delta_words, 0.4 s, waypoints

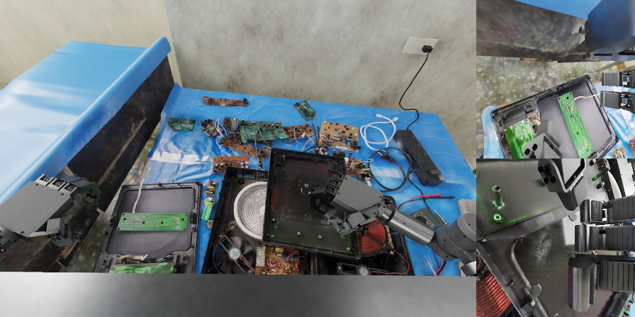R 249 642 297, -35 93 -8, 39 7 -92, 0, tips -62 -84 119, -59 -90 114, -31 -92 92, -6 -90 64. L -412 546 241, 0 100 -5, -18 5 98, 78, tips -58 69 138, -74 156 130, -52 182 130, -11 105 32. Base. Camera 762, -1 78 62, 100 1 0

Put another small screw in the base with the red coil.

R right 14 near 19 cw 3t500500500i500500500m500500500r500500500 L right 0 tipaway 0 open 1t500500500i500499500m500499500r500500500
